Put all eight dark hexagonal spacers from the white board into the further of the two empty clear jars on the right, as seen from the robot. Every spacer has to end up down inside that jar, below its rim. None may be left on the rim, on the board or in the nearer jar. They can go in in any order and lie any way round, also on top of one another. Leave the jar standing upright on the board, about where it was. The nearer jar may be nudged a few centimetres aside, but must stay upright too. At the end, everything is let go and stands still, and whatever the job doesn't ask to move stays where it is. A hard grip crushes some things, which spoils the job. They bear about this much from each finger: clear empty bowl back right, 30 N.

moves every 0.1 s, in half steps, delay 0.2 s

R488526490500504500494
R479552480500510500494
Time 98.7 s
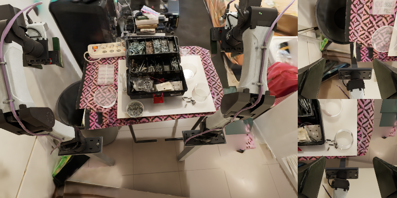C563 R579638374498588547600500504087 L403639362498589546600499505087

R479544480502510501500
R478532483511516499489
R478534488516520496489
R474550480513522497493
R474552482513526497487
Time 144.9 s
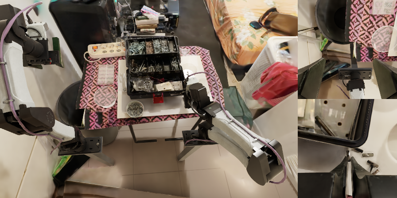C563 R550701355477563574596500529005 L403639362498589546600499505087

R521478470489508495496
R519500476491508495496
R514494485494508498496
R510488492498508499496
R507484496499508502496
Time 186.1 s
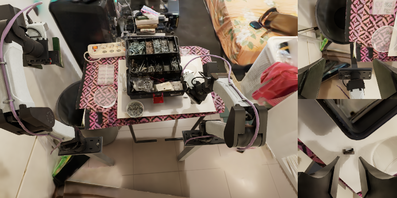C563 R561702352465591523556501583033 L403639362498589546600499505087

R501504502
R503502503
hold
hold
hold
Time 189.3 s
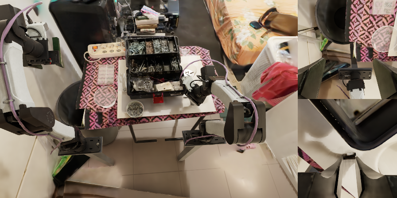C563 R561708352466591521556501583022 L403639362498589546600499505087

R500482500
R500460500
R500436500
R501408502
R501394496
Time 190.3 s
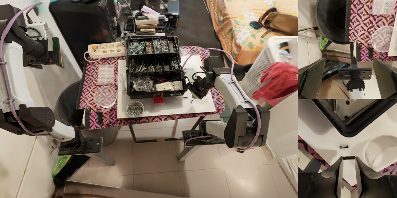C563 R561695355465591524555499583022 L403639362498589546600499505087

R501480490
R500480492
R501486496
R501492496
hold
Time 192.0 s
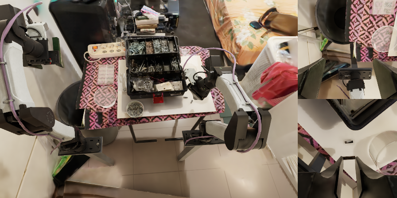C563 R562692353466591522555501583022 L403639362498589546600499505087

R502492569498538499490
R505502578497548497490
R506506568499540498490
R504506576501544496490
R503504580503548497490
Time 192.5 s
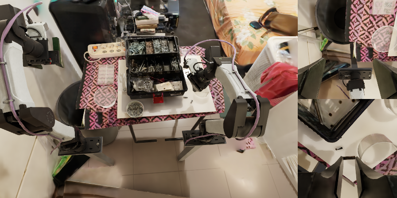C563 R562689364469591527569503572022 L403639362498589546600499505087

R502504596503554497490
R503506602503558497490
R504506605503560497490
R504506607505562497490
R504516607505560497490
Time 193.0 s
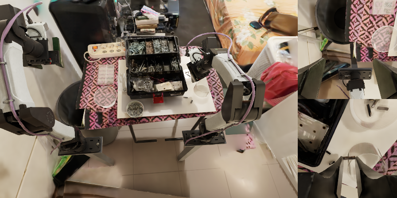C563 R562688378478592533586503551022 L403639362498589546600499505087

R503524601505556495490
R501528585504548495490
R501538565504534495490
R499542549505524497490
R498546539505516497490
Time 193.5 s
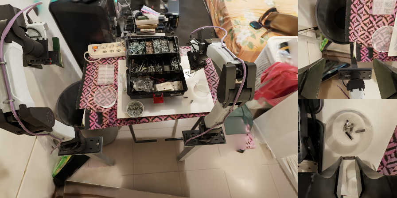C563 R563691394489592537597503523022 L403639362498589546600499505087

R497546534505512495490
R498544529504508495490
R498544522502508494490
R498544516501506496490
R498544514499506496490
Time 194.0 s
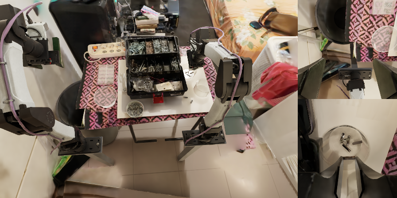C563 R563695399491591540599503517022 L403639362498589546600499505087

R497546512499506496490
R497548510497506495490
R498544508497506495490
R499538504497506495490
R498534501499506496514
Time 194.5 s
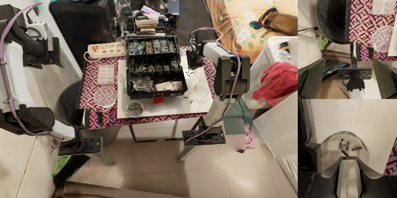C563 R563698402491591540599503516022 L403639362498589546600499505087

R498532501499506496508
R498532501497506495506
R498530501497506495500
R498526499497504495500
R501518498
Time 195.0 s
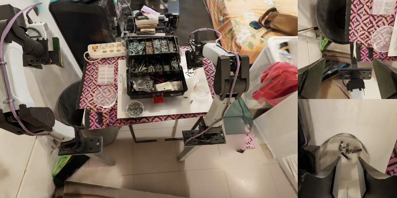C563 R563699402492591541599502515029 L403639362498589546600499505087

R502508501
hold
hold
hold
hold
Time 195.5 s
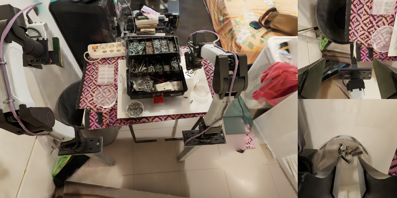C563 R563702402494591540599500514029 L403639362498589546600499505087

hold
R499470487
R502440478499502502500
R502416447499514502500
R502392419502526501500
R502402403504534501495
R502440388500538500495
R507480392492536500500
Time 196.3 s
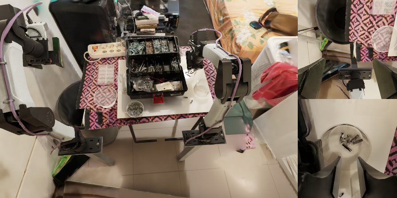C563 R562693397496591542600501507028 L403639362498589546600499505087

R507494392490538499500
R508490396494542498500
R509482409498538499500
R509480409500538500494
R510484405500540500494
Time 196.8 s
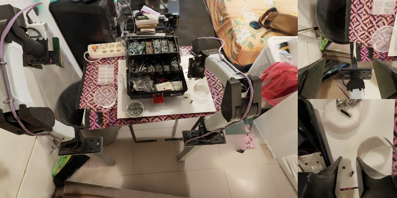C563 R561690378505592540599501487025 L403639362498589546600499505087

R508488403498538499500
R510508403497538497500
R514524413497538497500
R514534419495536496500
R515520444497528497500
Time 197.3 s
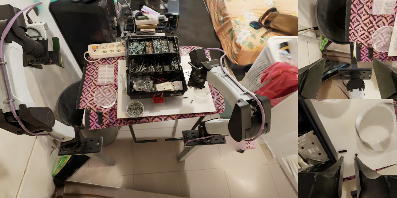C563 R560690364512591540595502467019 L403639362498589546600499505087

R513518466501520498500
R514520481502512499500
R511524484501508498500
R507518496504504499500
R503512505508504500500
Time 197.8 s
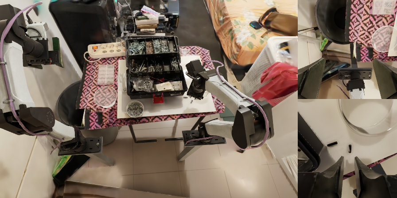C563 R561699354518593534590499456019 L403639362498589546600499505087

R503510505508502500500
R503508505506502500500
R503508505507502498500
R503508505505502497500
R505508504
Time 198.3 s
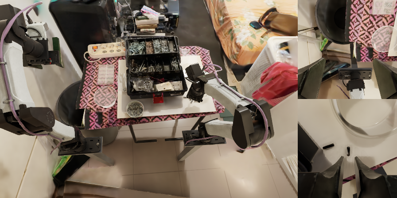C563 R562703354518592534589500455019 L403639362498589546600499505087

R506504502
R506498502
R506496502
R506494502
R506494500
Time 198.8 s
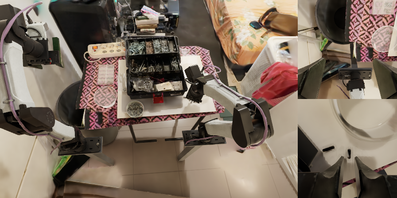C563 R561705354518592535589500455019 L403639362498589546600499505087

R506496500
R506496500
R504496499
R502496499
R502496499
R501496498
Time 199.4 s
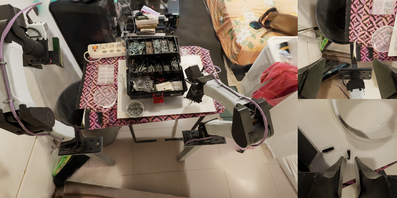C563 R562705354519592535589499454019 L403639362498589546600499505087

hold
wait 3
R501510498
R499520498
R499526498
R497524503
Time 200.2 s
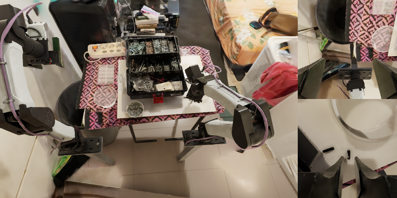C563 R562705354519591536589499454019 L403639362498589546600499505087

R495516511
R494512513
R494510513503500503491
R495508511501500502491
R495508509501500502494
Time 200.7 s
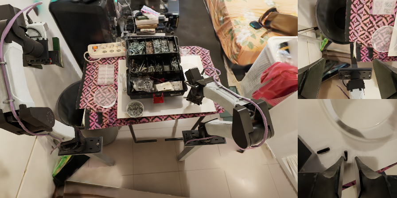C563 R563707353520592535589499454018 L403639362498589546600499505087

R496508507
R496508507
R496506505
R496504505500500500490
R496504505500500500490
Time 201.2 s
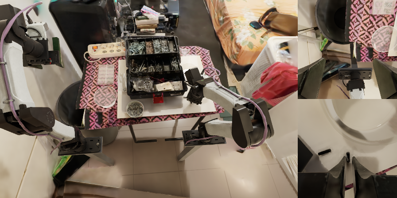C563 R562708353519591536589499454010 L403639362498589546600499505087

R495504505499500502496
R495504505
R495504505
R495492505
R495480505
R495460503
R495436503
R495412503
R500402494
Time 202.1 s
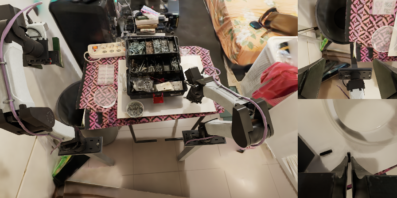C563 R562706355520591537588500453005 L403639362498589546600499505087

R502428484
R504460476494498500496
R506484472490498499496
R504488478492498500496
R502486484
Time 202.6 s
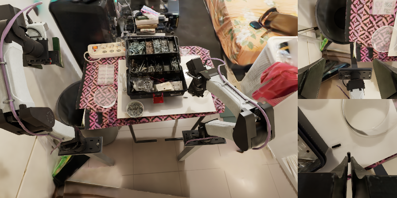C563 R561694357519590539588502453005 L403639362498589546600499505087

R501486488
R498484491
R497488497
R499494498
hold
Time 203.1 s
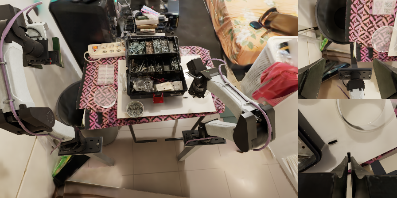C563 R562693355519591536588500453005 L403639362498589546600499505087

hold
hold
hold
hold
R497492532504488499496
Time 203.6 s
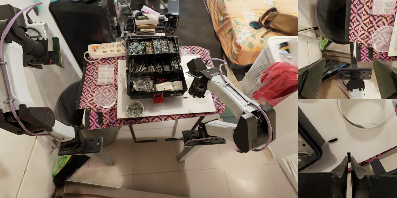C563 R562692354518592536589500454005 L403639362498589546600499505087

R495486563508476500496
R494484573510474501496
R492488589512464501496
R487486598516456502496
R488488582514464502496
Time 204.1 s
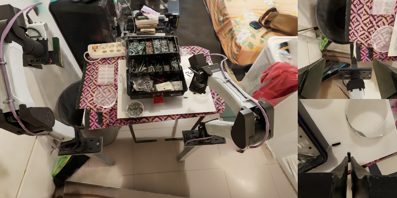C563 R562690359515591538593500462005 L403639362498589546600499505087

R486486587517460505496
R485486591517454505496
R485484606519450507496
R484482612521446508496
R481482615522442510496
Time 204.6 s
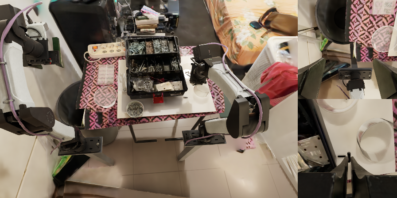C563 R561688372504590544599503485005 L403639362498589546600499505087

R480484617522440510496
R477510612520442512496
R476530603520446512496
R479540583518456511496
R481542567516468509496
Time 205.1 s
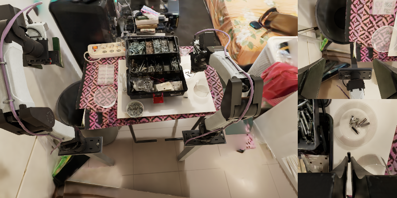C563 R560686389485586548598508516005 L403639362498589546600499505087

R484536558517480507496
R487536548515488506496
R489538539511492505496
R491542531509494505496
R492544523505496504496
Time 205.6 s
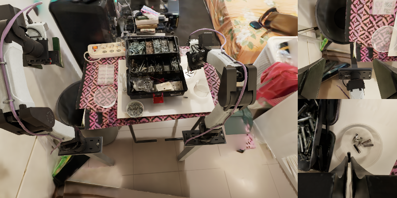C563 R558693397475584549594510532005 L403639362498589546600499505087

R493544517503498505496
R493542517503498505496
R494542515503498505496
R494544515
R494538513
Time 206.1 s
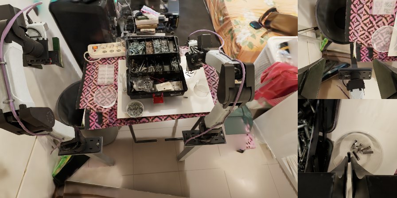C563 R557696400474583550594510534005 L403639362498589546600499505087

R495532511
R493528509
R494528507503498503514
R494528507501498504513
R496522505501498502510
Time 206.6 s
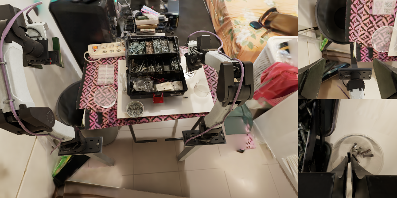C563 R557698401473582550594510534006 L403639362498589546600499505087

R497510510
R498500506
R501498504
hold
hold
